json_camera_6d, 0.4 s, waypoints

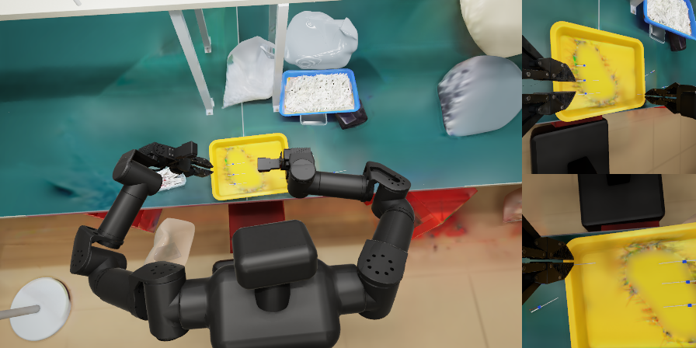R 112 12 1212, 0 30 95, -2 -95 30, 5. L -194 -17 1144, 62 20 76, 7 95 -30, 18. Camera 1231, -1 -30 -96
{"right": {"position": [0.112, 0.012, 1.212], "rotation": [-1.000, 0.022, -0.002, -0.021, -0.953, 0.301], "gripper": 0.005}, "left": {"position": [-0.194, -0.017, 1.144], "rotation": [0.783, -0.236, -0.575, 0.066, 0.952, -0.299], "gripper": 0.018}}

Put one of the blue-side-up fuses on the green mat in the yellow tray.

{"right": {"position": [0.044, 0.010, 1.236], "rotation": [-0.994, 0.110, -0.030, -0.114, -0.949, 0.295], "gripper": 0.001}, "left": {"position": [-0.234, 0.005, 1.132], "rotation": [0.701, -0.259, -0.665, 0.074, 0.953, -0.294], "gripper": 0.019}}
